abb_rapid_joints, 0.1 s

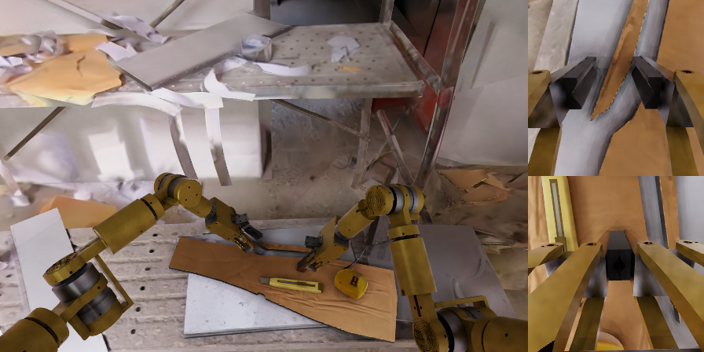R joints -55 95 98 -83 9 103 -63, 519 -95 32, 17 36 -92, 97 -24 9, 0. L joints 17 93 -31 -28 -74 60 45, 607 28 29, 15 -54 -83, -98 -18 -7, 38. Camera -43 3 935, 72 0 -69, -1 -100 -2
T_ROB_R: MoveAbsJ [-54.9,94.5,98.1,-82.6,9.4,103.1,-63.5], vmax, fine, tool0;
T_ROB_R: g_MoveTo 0.0;
T_ROB_L: MoveAbsJ [17.4,92.7,-30.5,-27.8,-74.1,60.4,45.1], vmax, fine, tool0;
T_ROB_L: g_MoveTo 37.9;

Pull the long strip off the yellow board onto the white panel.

T_ROB_R: MoveAbsJ [-54.6,94.6,97.9,-81.9,9.1,103.3,-63.5], vmax, fine, tool0;
T_ROB_L: MoveAbsJ [17.5,92.9,-30.6,-27.5,-74.2,60.2,45.2], vmax, fine, tool0;
T_ROB_L: g_MoveTo 22.2;
